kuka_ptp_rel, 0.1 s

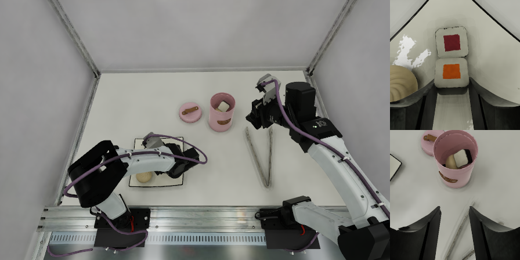R joints 14 64 59 -27 -22 -12, 306 -167 240, 68 54 -49, 62 -78 -1, 36. L joints -55 96 48 -56 -53 -107, 218 187 38, 56 57 -60, 71 -70 -1, 40. Camera -104 12 846, 50 3 -87, 1 -100 -3

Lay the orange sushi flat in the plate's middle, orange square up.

R: GRIP(36.2)
L: PTP_REL {A1 -0.05, A2 -0.12, A3 -0.15, A4 0.18, A5 -0.16, A6 0.14}
L: GRIP(56.5)
